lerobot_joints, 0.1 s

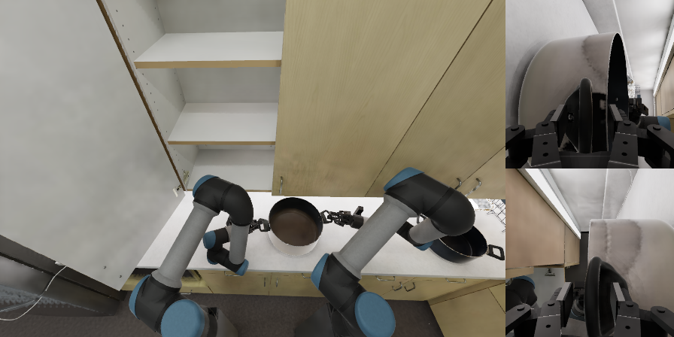R joints -233 -35 103 -67 -34 -91, 484 -370 139, 32 95 1, 0 1 -100, 35. L joints -209 -20 127 -266 -124 -72, 446 39 141, 40 -87 -30, 3 -31 95, 38. Camera -83 62 1161, 68 0 -73, -3 -100 -2
{"right_j1.pos": -233.2, "right_j2.pos": -35.2, "right_j3.pos": 102.6, "right_j4.pos": -66.6, "right_j5.pos": -34.4, "right_j6.pos": -90.7, "right_grip.pos": 41, "left_j1.pos": -209.0, "left_j2.pos": -19.7, "left_j3.pos": 126.7, "left_j4.pos": -265.8, "left_j5.pos": -124.5, "left_j6.pos": -71.8, "left_grip.pos": 45}

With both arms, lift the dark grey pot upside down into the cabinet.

{"right_j1.pos": -232.9, "right_j2.pos": -35.3, "right_j3.pos": 102.7, "right_j4.pos": -66.6, "right_j5.pos": -34.3, "right_j6.pos": -90.7, "right_grip.pos": 1, "left_j1.pos": -209.0, "left_j2.pos": -19.7, "left_j3.pos": 126.6, "left_j4.pos": -265.8, "left_j5.pos": -124.5, "left_j6.pos": -71.8, "left_grip.pos": 0}
